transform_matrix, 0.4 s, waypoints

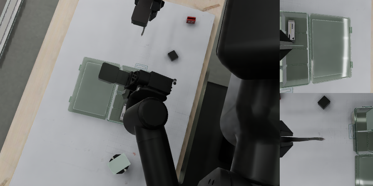R 293 -266 116, 0 10 -99, 100 1 0, 12. L 280 5 105, 34 1 -94, 1 -100 0, 1. Camera 176 216 1103, 7 -22 -97, -96 -29 0
right matrix: -0.006 1.000 -0.002 0.293 0.995 0.006 0.102 -0.266 0.102 -0.001 -0.995 0.116; gripper: 0.012
left matrix: 0.940 0.010 0.341 0.280 0.008 -1.000 0.005 0.005 0.341 -0.002 -0.940 0.105; gripper: 0.001

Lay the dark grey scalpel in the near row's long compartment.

right gripper: 0.000
left matrix: 0.939 0.028 0.342 0.282 0.025 -1.000 0.013 -0.024 0.342 -0.004 -0.940 0.100; gripper: 0.000
